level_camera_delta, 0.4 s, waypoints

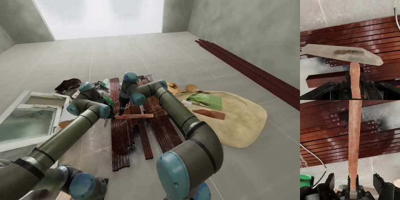R -212 650 529, -35 94 -3, 8 0 -100, 72. L -276 714 521, 34 94 0, -9 3 100, 17. Camera 979, 0 71 70, 100 0 0

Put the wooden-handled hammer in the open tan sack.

R480556497499501500484 L500500500500500500483
